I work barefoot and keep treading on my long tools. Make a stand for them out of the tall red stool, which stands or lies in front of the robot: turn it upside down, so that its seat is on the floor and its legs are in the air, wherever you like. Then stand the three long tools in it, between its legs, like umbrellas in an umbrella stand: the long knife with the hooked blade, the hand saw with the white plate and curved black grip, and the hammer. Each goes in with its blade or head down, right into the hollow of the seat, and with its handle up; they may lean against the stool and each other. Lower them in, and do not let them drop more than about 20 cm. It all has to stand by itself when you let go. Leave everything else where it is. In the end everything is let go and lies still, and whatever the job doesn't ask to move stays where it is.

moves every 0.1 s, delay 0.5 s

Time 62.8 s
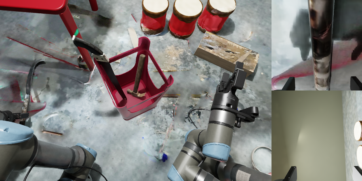C569 R589636327535494594502600505088 L325762310499594534400500497087

L501504501
L500503501
L501503501
L501503501
L501503501
L501504501
L501503501
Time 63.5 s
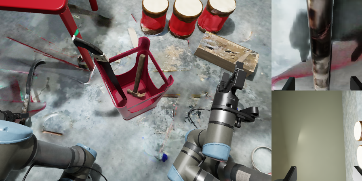C569 R589636327535494594502600505088 L325762310499594534400500496087

L501504501
L501503501
L501504501
L501503501
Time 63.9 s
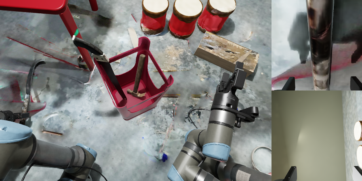C569 R589636327535494594502600505088 L325763310499594534400500496087

L501503501
L501503501
L501503501
L501504501
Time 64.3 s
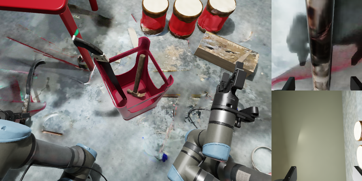C569 R589636327535494594502600505088 L325764311499594534400500496087

L501503501
L501504501
L501503501
L501504501
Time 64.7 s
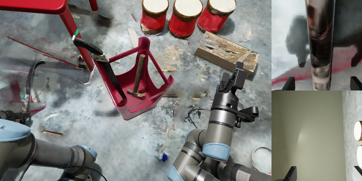C569 R589636327535494594502600505088 L325765311499594534400500496087

L501502501
L501502501
hold
hold
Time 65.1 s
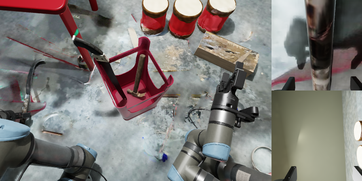C569 R589636327535494594502600505088 L325766311499594534400500496087

hold
hold
L501500500500500500460
L501500500500500500460
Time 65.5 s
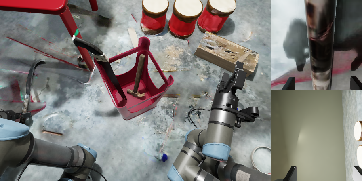C569 R589636327535494594502600505088 L325767311499594534400500496087

L501500500500500500460
L500500500500500500460
L500500499500500500460
L500500499500500500460
L500500499500500500463
L500500500500500500468
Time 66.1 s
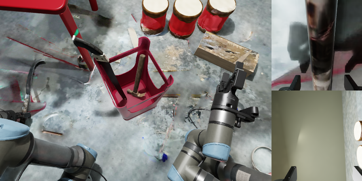C569 R589636327535494594502600505088 L325767312499594534400500496057

L500500500500500500468
L500500500500500500468
hold
hold
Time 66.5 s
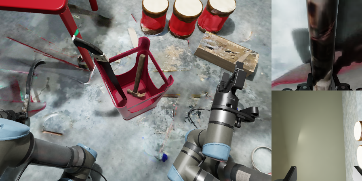C569 R589636327535494594502600505088 L325767312499594534400500496032

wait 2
L500489499
L500478499
L499462500
L498455501
L500445501500502503490
L502439501500505506490
L505436501499510511490
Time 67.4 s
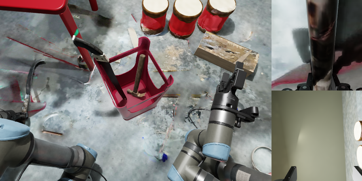C569 R589636327535494594502600505088 L326764311500594534400501496032

L506438501499513514490
L510441502498515516490
L512441502499516516490
L516442503499516516490
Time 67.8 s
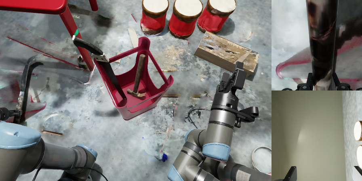C569 R589636327535494594502600505088 L326747311498594534400498499032

L517442502499516516490
L520443503498516516490
L522443503498516516490
L525442504499516516490
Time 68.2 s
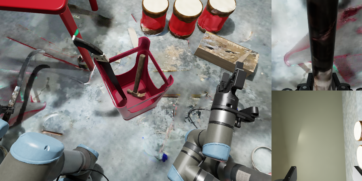C569 R589636327535494594502600505088 L329726312487594533403481516032

L527442504499515516490
L528442504499516516490
L528442503498516516490
L528442503499516516490
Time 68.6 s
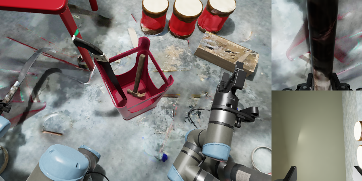C569 R589636327535494594502600505088 L336706313476591534414464535032

L528442503499515516490
L528442504499515516490
L528442504498516516490
L529442503498516516490
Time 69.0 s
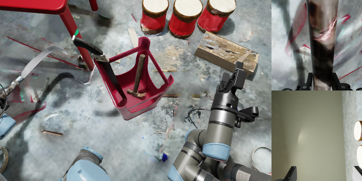C569 R589636327535494594502600505088 L346686314466586538431449552032

L529443503499516516490
L529442503499516516490
L528442503499516516490
L529442503498516516490
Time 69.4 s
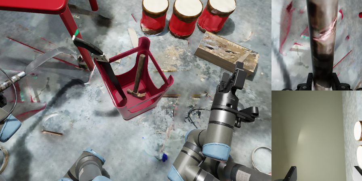C569 R589636327535494594502600505088 L356666315458579544453439564032

L529442503499515516490
L529442503499516516490
L529442503499516516490
L529443503498516516490
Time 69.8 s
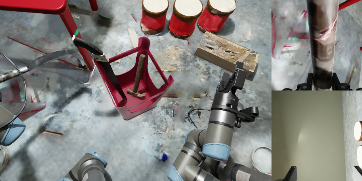C569 R589636327535494594502600505088 L366646317452572551479434572032

L530443503499515516490
L529443503499515516490
L529443503499516515490
L529443503498516515490
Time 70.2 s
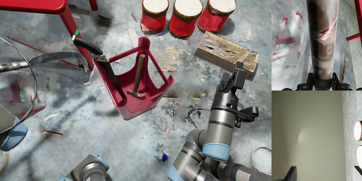C569 R589636327535494594502600505088 L376626318450563559507435575032

L529443503498516515490
L530443504499516516490
L529443503499516516490
L530444503499516516490
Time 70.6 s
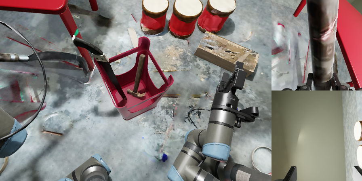C569 R589636327535494594502600505088 L386606320451555568533440573032

L530444503498516516490
L520464502499510510490
L509484501500504504490
hold
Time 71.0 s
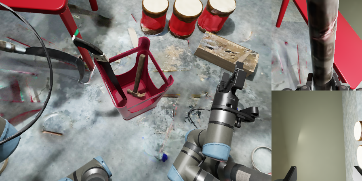C569 R589636327535494594502600505088 L396586321455547576558450565032

hold
L500498499
L500498499
hold
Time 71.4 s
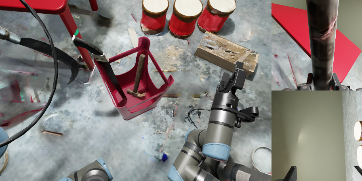C569 R589636327535494594502600505088 L404573322460543581572460557032

L501498499
L501498499
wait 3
L502499501500501501490
L508496505499502502490
L516493512498504503490
L527489520496505504490
L537488525496507505490
L549485528496509507490
L559485530496510508490
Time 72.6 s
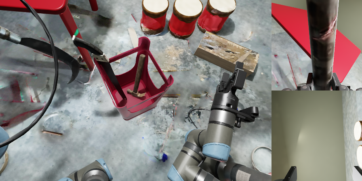C569 R589636327535494594502600505088 L405572322460543581573461556032

L571484530496511510490
L582484527497511511490
L591485521498512511490
L598486513499512511490
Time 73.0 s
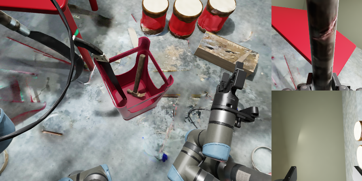C569 R589636327535494594502600505088 L417567330464544582579468552032

L601488504500511511490
L600489495501510511490
L594491488502510510490
L584493483502509509490
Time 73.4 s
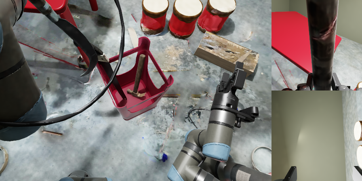C569 R589636327535494594502600505088 L444561340470543585589481541032

L571495481502508507490
L554496482502505506490
L534498488502503503490
L515500495
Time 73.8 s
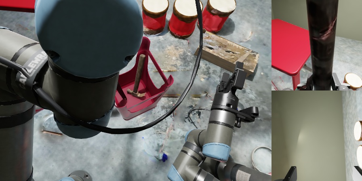C569 R589636327535494594502600505088 L480556340476539589596493529032

L504501500
hold
hold
hold
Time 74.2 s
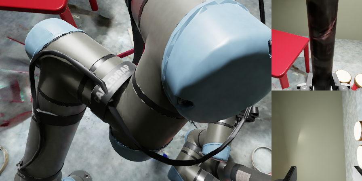C569 R589636327535494594502600505088 L501554334481534592598500521032

L501502501
L502504502
L505509503
L507513504501500499490
L509518504502500499490
L509523504503500498490
L510529503503500498490
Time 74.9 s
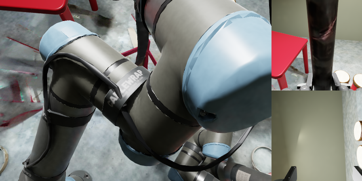C569 R589636327535494594502600505088 L502555334481534592598500521032

L510535502504500498490
L510540500504500498490
L508546498504500497490
L505551494504501497490
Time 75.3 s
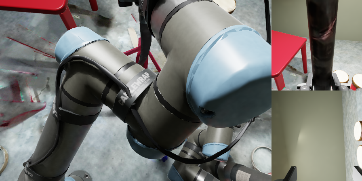C569 R589636327535494594502600505088 L506561336481533593598498521032

L502556491504501497490
L498560486504500497490
L494563483504500497490
L490566479504500496490
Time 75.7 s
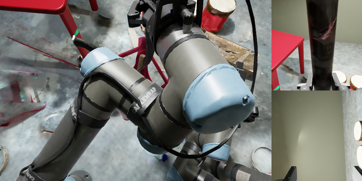C569 R589636327535494594502600505088 L509576337482529594598495520032

L486567475504500497490
L483567472504500497490
L479566469504500497490
L476563468504500497490
